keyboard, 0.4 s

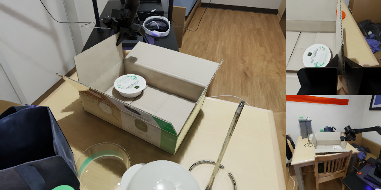R -110 373 780, -37 69 -62, -87 -2 50, 3. Camera 562, 0 65 76, 100 1 0

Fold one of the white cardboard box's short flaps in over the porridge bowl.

> d25 r3 s9 i3 q18 j10 z71
